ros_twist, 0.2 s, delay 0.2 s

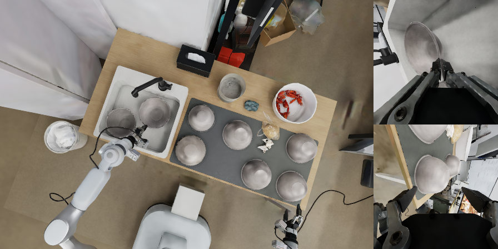R 492 -504 108, 83 -11 -54, 54 -6 84, 101. L 671 373 92, 59 -18 -79, -76 22 -61, 7. Camera 649 139 1324, 8 2 -100, 29 -96 1

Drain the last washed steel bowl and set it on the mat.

right_twist: {linear: {x: 0.000, y: 0.000, z: 0.000}, angular: {x: 0.00, y: 0.00, z: 0.00}}
right_gripper: {position: 0.101}
left_twist: {linear: {x: -0.024, y: 0.011, z: 0.175}, angular: {x: 0.00, y: 0.00, z: 0.00}}
left_gripper: {position: 0.000}
